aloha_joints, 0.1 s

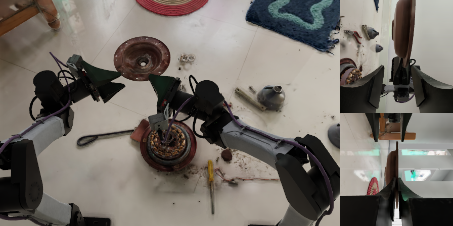R joints 41 106 65 41 -28 -90, 393 91 251, 36 93 0, 0 0 100, 4. L joints 7 95 48 45 59 -90, 400 195 235, 61 -79 -2, 3 1 100, 52. Camera -30 12 850, 46 3 -88, 4 -100 -1
[0.126, 1.653, 0.834, 0.782, 1.037, -1.572, 0.59, 0.711, 1.855, 1.143, 0.714, -0.493, -1.566, 0.04]

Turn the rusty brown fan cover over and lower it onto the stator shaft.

[0.208, 1.605, 0.836, 0.667, 1.125, -1.531, 0.59, 0.701, 1.821, 1.157, 0.742, -0.517, -1.517, 0.00]
